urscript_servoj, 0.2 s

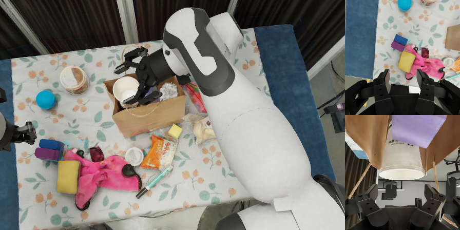R joints 19 15 -7 -113 67 105 9, 521 68 289, -22 85 -48, -97 -25 0, 80. L joints 7 -30 3 -145 2 115 -51, 377 318 323, 0 0 -100, 26 -97 0, 48. Camera 203 -45 1143, 26 -1 -96, -6 -100 0
servoj([0.3308, 0.2667, -0.1244, -1.9779, 1.1668, 1.8245, 0.1501]) # right
rq_move(15) # right
servoj([0.1175, -0.5235, 0.0547, -2.5277, 0.0264, 1.9997, -0.8939]) # left
rq_move(110) # left

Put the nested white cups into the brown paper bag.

servoj([0.3161, 0.2025, -0.1551, -1.9616, 1.0690, 1.7916, 0.2218]) # right
